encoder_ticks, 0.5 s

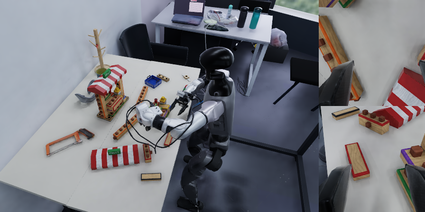R joints -21 -50 39 -38 42 20 14, 197 28 101, 29 92 -26, 95 -31 -4, 46. L joints -83 75 -66 23 -14 -34 -80, 307 188 129, 9 -32 -94, -73 63 -28, 57. Camera 13 864 972, 23 -68 -70, -95 -31 0
1805,1476,2491,1614,2526,2279,2204,46,1098,2899,1293,2315,1886,1665,1138,57

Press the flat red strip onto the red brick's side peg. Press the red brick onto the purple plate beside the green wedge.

1504,1738,2704,1892,2410,2429,2320,46,1140,2872,1265,2463,2149,1331,1176,58
